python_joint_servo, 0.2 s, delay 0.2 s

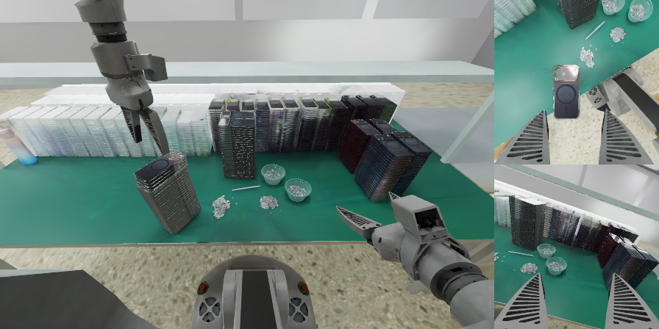R joints -156 6 6 -166 -20 -25 16, 107 -271 292, 92 -3 -40, 10 -95 30, 119. L joints -64 26 158 -89 -115 68 -28, 225 286 396, 0 0 -100, -52 -85 0, 100. Base. Camera -225 26 688, 78 0 -63, 0 -100 0
right.servo_j([-2.715, 0.110, 0.101, -2.903, -0.345, -0.430, 0.275])
right.gripper.move(0.119)
left.servo_j([-1.124, 0.452, 2.762, -1.562, -2.009, 1.181, -0.484])
left.gripper.move(0.100)
base.move(0.000, 0.000, 0.000)

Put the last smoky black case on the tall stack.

left.servo_j([-1.157, 0.452, 2.762, -1.582, -2.022, 1.195, -0.485])
left.gripper.move(0.101)
